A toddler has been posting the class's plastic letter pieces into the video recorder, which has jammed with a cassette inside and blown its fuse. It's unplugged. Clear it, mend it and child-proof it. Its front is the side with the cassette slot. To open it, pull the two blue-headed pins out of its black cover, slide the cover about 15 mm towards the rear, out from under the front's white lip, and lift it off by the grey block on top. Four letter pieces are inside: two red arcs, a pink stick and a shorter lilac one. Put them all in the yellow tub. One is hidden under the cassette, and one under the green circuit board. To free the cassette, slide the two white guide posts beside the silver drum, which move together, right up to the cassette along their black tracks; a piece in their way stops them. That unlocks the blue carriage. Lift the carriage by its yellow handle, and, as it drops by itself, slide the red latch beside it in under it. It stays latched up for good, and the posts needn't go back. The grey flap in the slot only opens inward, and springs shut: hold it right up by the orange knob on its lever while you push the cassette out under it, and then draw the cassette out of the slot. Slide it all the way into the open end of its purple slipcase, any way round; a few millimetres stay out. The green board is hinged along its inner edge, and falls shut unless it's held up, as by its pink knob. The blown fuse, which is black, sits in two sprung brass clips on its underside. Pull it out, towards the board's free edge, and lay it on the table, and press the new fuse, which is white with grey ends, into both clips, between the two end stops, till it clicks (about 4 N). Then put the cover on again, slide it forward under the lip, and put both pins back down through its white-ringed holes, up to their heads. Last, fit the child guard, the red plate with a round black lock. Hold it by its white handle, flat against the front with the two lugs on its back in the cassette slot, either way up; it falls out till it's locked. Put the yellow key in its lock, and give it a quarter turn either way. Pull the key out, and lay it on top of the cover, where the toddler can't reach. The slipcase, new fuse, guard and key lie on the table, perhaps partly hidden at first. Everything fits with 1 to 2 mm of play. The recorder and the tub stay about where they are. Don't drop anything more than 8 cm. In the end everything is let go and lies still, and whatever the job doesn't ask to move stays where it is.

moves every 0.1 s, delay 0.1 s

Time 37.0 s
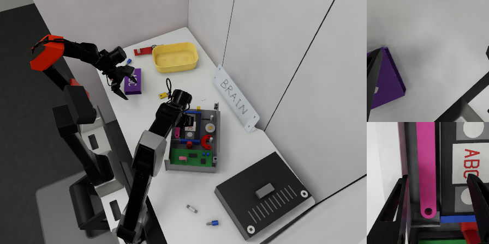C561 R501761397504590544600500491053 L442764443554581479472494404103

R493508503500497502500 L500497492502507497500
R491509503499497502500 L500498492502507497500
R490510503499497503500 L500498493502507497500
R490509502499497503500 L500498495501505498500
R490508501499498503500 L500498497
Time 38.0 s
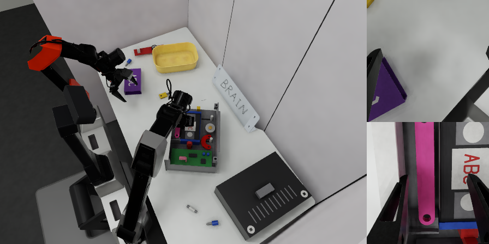C561 R502762398504589546600499492053 L442762439555580475461499408103

R490506500498498502500
R490506500498498502500
R490506500498498502500
R490506500498498502500
R490506500498497502500
R490506500498497502500
R494504500499492503476
R496503500499488504476
R504502498498490503488
R510499498500495501500
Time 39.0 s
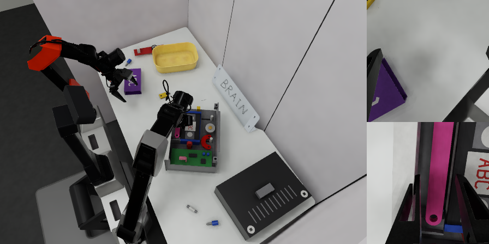C561 R499763398494589545600504505030 L442762439556579475460499408103

R513496500501491501500
R516493500502486501500
R516496501502493500500
R514502502
R509501500
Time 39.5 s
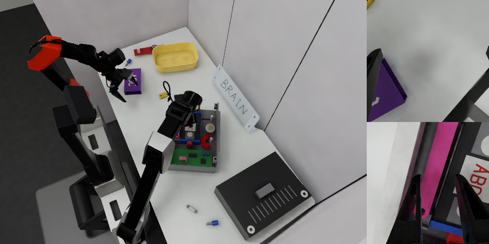C561 R501762398483589543597508522030 L442762439556579475460499408103

R507497501
R507496501502501498500
R507497500
R506497500
R504497499
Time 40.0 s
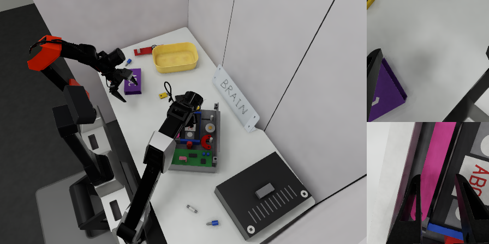C561 R501763398483589543597508522030 L442762439556579475460499408103

R503497500
R501498501
hold
hold
hold
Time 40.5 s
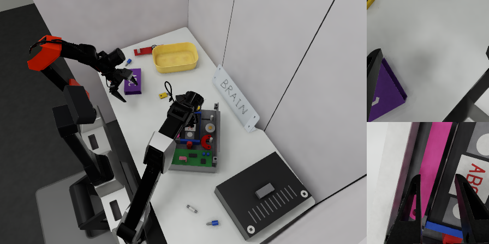C561 R502762398483588544597507522030 L442762439556579475460499408103

hold
R497506501
R495511503
R493511501499499499500
R492507501
R493504502
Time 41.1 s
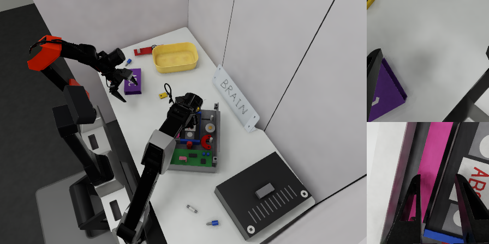C561 R502766399485589544597506522030 L442762439556579475460499408103

R494505502
R495505502
R494506502
R495504502
R496502501
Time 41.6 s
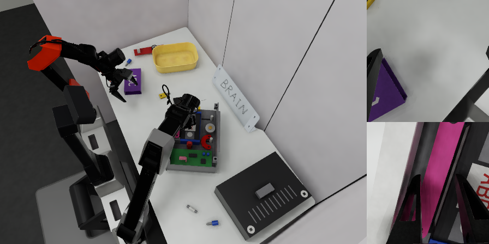C561 R500769400485589544597506522030 L442762439556579475460499408103

R497500500
R498499501
R498499501
R498499501
R498500500
R498499500
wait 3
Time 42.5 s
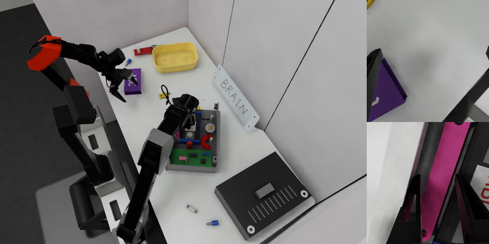C561 R499770400485589544597506523030 L442762439556579475460499408103

hold
R502502499
R503504499500501500500
R501506500
R499506501
R499505501
R499505501
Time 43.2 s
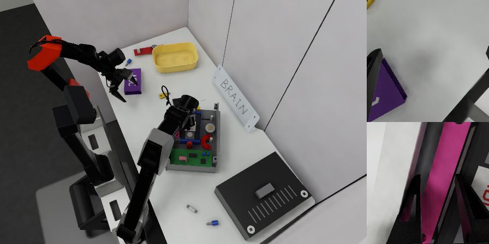C561 R499771400485589544597506522030 L442762439556579475460499408103

R499503500
hold
hold
hold
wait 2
R502500500500500500470
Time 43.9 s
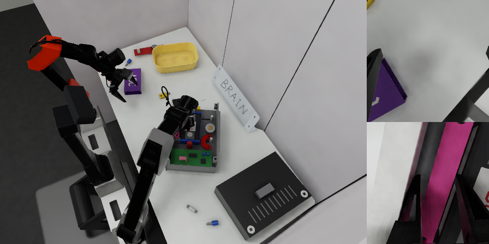C561 R499772400485589544597506522030 L442762439556579475460499408103

R503500499500500500470
R503501499499500500476
R501500500499500500476
R501498500500500500476
R501499500
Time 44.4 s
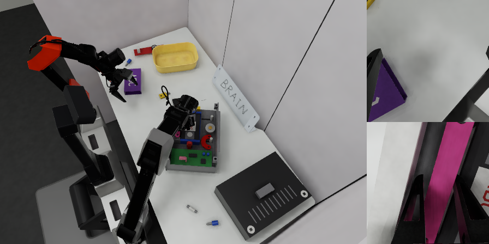C561 R499771400485589544597505522025 L442762439556579475460499408103

hold
hold
hold
hold
hold
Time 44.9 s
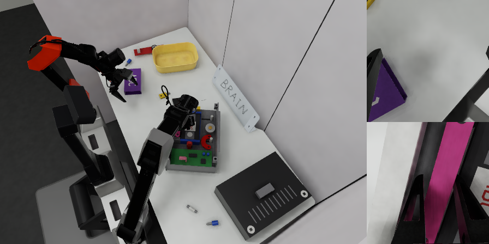C561 R499771400485589544597505522025 L442762439556579475460499408103

hold
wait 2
R505489498500501500490
R510479496501502499490
R512468497504502498490
R509462497506501498490
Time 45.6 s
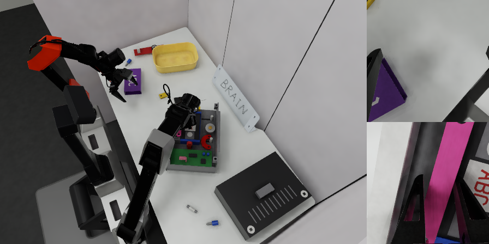C561 R501767399486589544598506520025 L442762439556579475460499408103

R493463502506507499490
R479466506505513501490
R466475509503514502490
R461479510503514501490
R472485506503509500490
